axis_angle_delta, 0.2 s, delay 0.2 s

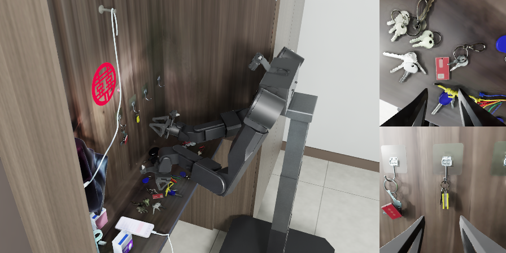R 567 22 265, 96 16 23, 16 -99 2, 47. L 442 222 71, 15 8 -99, 53 -85 1, 42. Camera -212 1463 1355, 31 -76 -56, -93 -38 0

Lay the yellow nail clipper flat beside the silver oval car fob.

right position: 0.4 -0.3 -1.8; rotation: 0.18 0.75 -0.63 3.9; gripper: 4.8
left position: 0.0 0.0 0.0; gripper: 4.1
